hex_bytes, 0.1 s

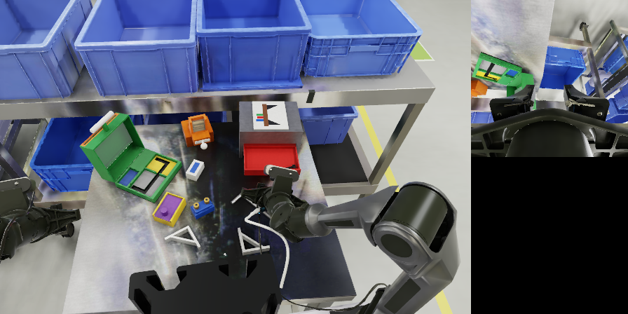R 89 689 482, -9 60 79, -97 -24 7, 35. L -389 577 332, -17 76 62, -97 -1 -26, 44. Camera 739, 0 76 66, 100 0 0

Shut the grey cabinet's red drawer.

7F67E27F781A7DB7899558008008008008008007AC
